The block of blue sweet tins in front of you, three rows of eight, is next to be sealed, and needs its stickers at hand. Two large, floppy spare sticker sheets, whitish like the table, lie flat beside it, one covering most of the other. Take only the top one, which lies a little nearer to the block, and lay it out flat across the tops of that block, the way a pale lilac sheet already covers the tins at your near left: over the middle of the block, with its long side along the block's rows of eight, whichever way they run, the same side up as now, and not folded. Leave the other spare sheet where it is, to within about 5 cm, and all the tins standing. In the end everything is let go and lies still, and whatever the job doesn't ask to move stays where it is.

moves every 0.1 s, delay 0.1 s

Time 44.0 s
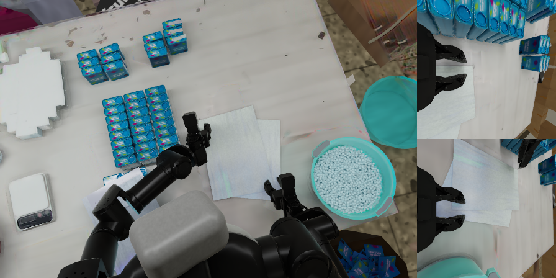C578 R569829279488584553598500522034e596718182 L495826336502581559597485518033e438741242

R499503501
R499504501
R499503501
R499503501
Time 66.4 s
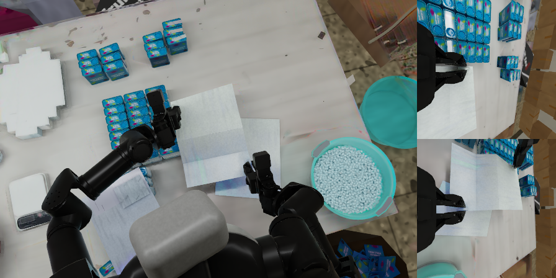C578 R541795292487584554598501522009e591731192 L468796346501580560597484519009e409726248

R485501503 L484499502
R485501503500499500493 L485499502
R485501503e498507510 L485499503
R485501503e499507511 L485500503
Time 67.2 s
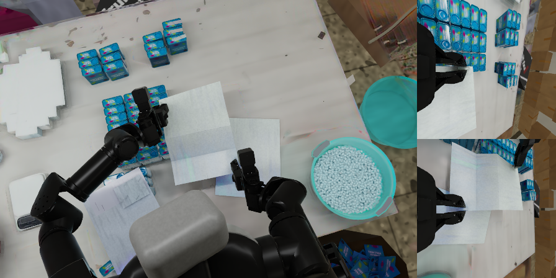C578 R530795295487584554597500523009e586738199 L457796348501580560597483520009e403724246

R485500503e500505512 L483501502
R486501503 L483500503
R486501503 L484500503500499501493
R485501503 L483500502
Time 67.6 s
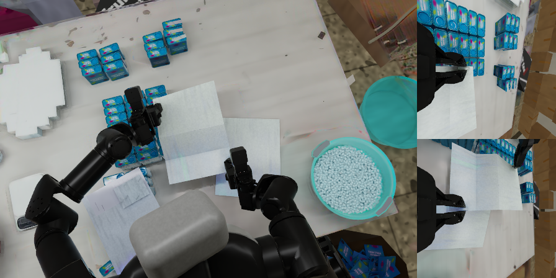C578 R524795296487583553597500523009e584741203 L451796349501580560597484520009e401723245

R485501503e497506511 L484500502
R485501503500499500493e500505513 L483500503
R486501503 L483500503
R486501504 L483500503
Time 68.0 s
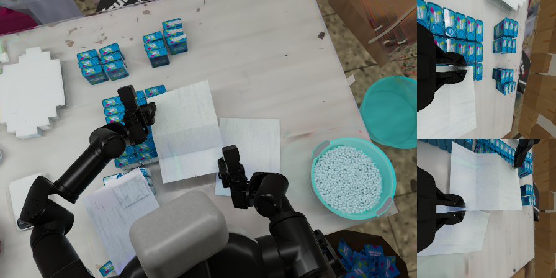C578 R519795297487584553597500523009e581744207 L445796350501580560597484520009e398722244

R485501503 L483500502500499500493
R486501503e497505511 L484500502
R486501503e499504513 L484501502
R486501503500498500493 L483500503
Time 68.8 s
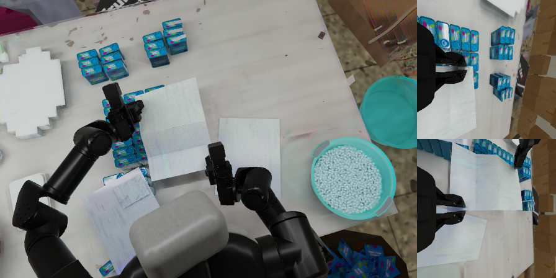C578 R507796299486583553597501525009e575748214 L433796352500580560596484521009e395720242

R485501503e500503516 L484501502
R486501504 L483501502
R485501503 L483499503
R485501503 L482500503
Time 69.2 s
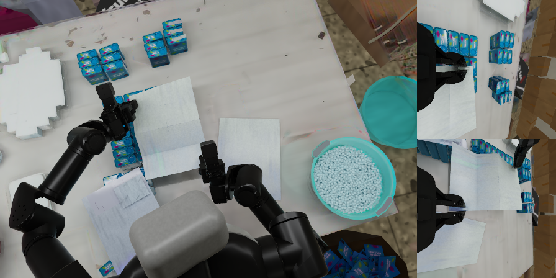C578 R501796301486584553597501525009e572750219 L428797353500580560596484522009e394719241

R486501503e495503512 L483500503
R486500503500499499493e497502514 L483500502
R486501503 L483500502
R486501504 L482500503
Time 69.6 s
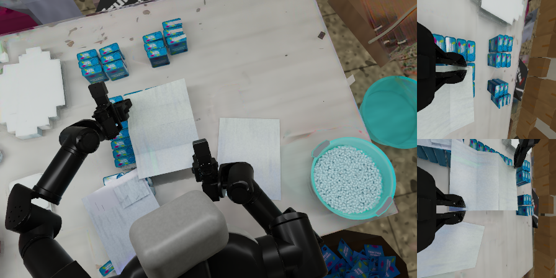C578 R496796302486584553597501525009e569751222 L422797354500580560596484522009e392718241

R486500504 L482500503500499500493
R486500504501499500493 L483500502
R486500503e496501513 L483500502
R486501503e496501514 L483500502
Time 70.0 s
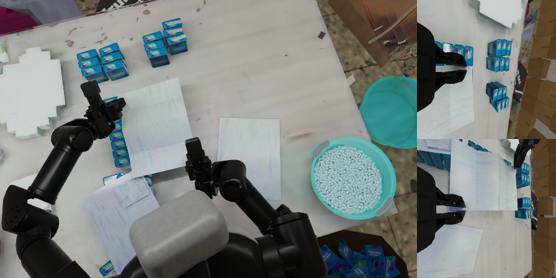C578 R490796303485583553597501526009e565752225 L416797355500580560596483523009e391716241

R486501504 L483500502
R486501503 L483501502
R485500503 L483501502499499501493e501501500
R486500503e494500514 L483501501e501501500
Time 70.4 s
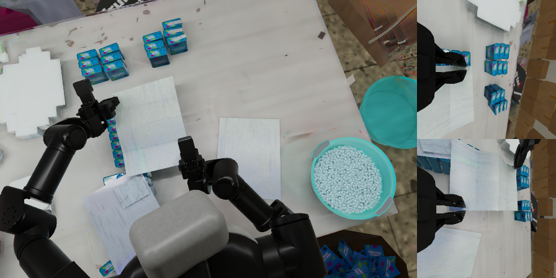C578 R484796304485583553597501526009e562752229 L409797356500580560596483523009e390715241

R487503504e498500515 L487503503
R489508504 L487507503
R490509502 L488508502
R490507501 L489509501
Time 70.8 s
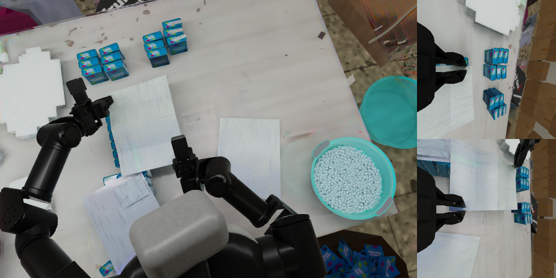C578 R480798305485583553597501526009e560753233 L404798357499580560596483524009e391715242

R491506502500499500493e499499511 L490508501
R492506502e501499513 L491507501
R497504502 L495504501
R498505500 L498506500
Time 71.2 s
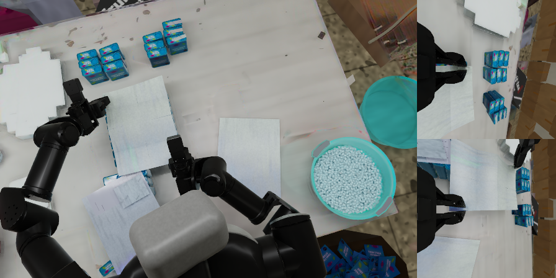C578 R476800306484583553596501526009e559752236 L400801357499580559596483524009e392715243

R499507501 L499507501
R500508500 L498509500
R500508500e506498509 L498508500
R500507500e506498511 L498507500
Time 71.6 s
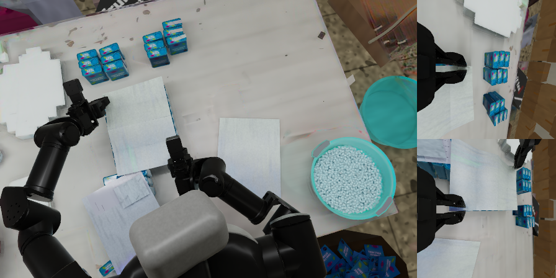C578 R474802305484583553596502526009e559752237 L399803358499580560596484524009e393715244

R500506501 L499507500
R499505501 L499507500
R500506501 L499506500
R500505501 L499506500
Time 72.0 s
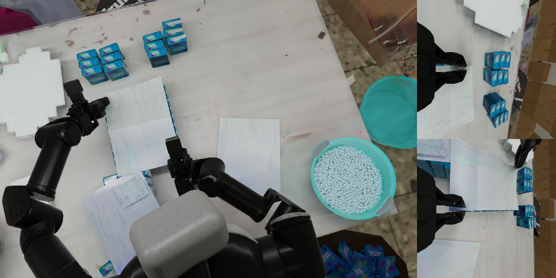C578 R474805305484583553596501527009e560752239 L398805358499580560596484524009e394716245

R500505500e504498508 L499506500
R500505500e504498509 L499506500
R500506501 L499506500
R500506501 L498506500
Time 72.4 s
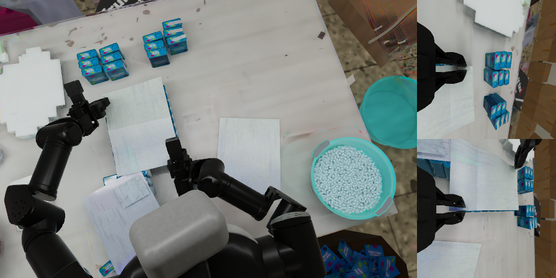C578 R474807305484583553596501527009e561752241 L398807358499580559596484524009e395716245

R500505501 L498506500
R500505501 L498506500
R500504501 L499504500
R500502500e502499507 L499503499
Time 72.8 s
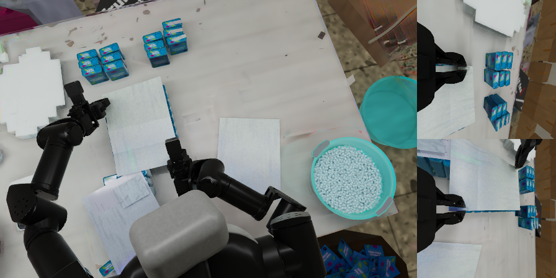C578 R473809305484583553596501527009e561751241 L397809359499580560596483524009e396717246

Re502499507 L499502499
L500502499
L500502499
L500502499
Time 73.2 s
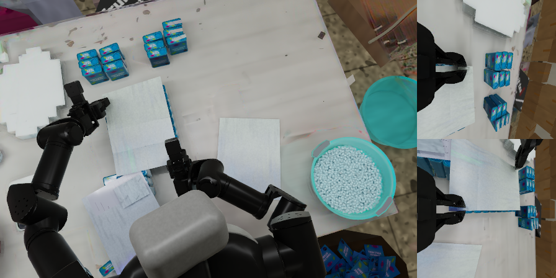C578 R473809305484583553596501527009e562751242 L397809359499580560596483524009e396717246

L500502499
L500502499
hold
hold
hold
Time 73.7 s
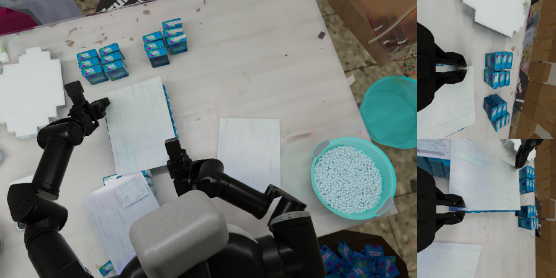C578 R473809305484583553596501527009e562751242 L397809359499580560596484524009e396717246

hold
hold
hold
hold
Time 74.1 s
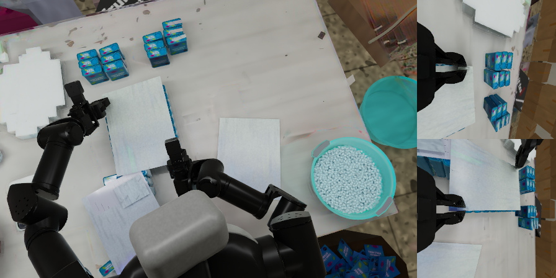C578 R473809305484583553596501527009e562751242 L397809359499580560596484524009e396717246

hold
R500500500500500500519 L500499500500500500519
R500500500499500500519 L501497501500500500519
R502490500499500500534 L500489498500500500534
R504480501500500500525 L498481495500500500526
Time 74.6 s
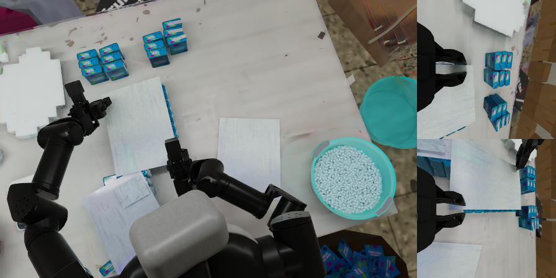C578 R473809305485584553596501527021e562751242 L398809359499580560596484524020e396717246

R511471502501500501540 L493470490501500499540
R519467502500500501531 L490464485501500499531
R525469502500501500540 L486465482501500500540
R526472503501501500530 L486468481501500500531
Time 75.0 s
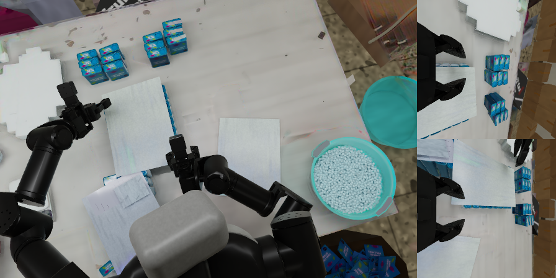C578 R479797305485584552596500527069e566750243 L395798353499581559596484523067e388713239

R515485501500500501519 L491481489501500500520
R505495501500500501508 L496491498501499500509
L501497501
L500496502
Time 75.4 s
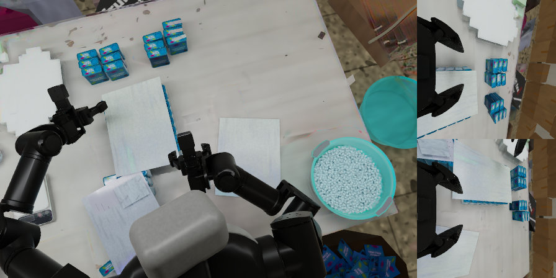C578 R485792306485583553597501526093e570749243 L392793348499581559596485524093e382711234

L500496502
L500496503
L499498501
L499498501
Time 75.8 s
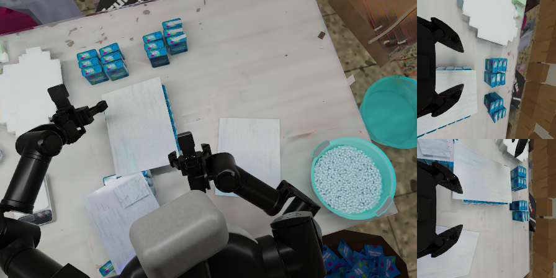C578 R485792306485583553596501526093e570749243 L393792349499581559596484524093e382711234

hold
hold
hold
hold
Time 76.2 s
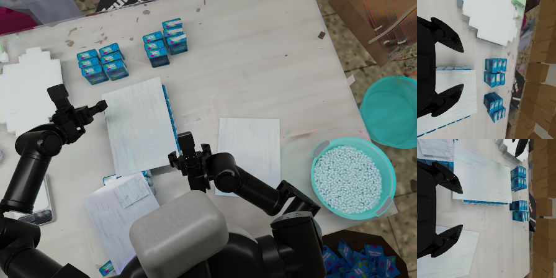C578 R485792306485584553596501526093e570749243 L392792349499581559596484524093e382711234

hold
hold
hold
hold
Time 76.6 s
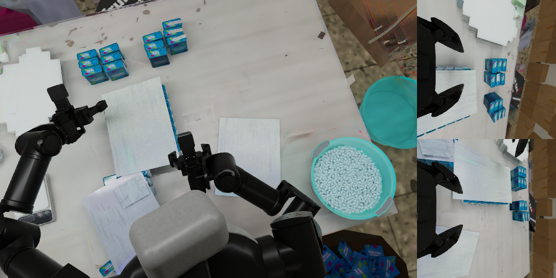C578 R485792306485584553596501526093e570749243 L392792349499581559596484524093e382711234

hold
hold
hold
hold
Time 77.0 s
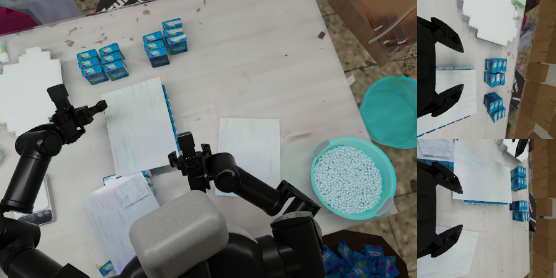C578 R485792306485584553596501526093e570749243 L392792349499581559596484524093e382711234

done
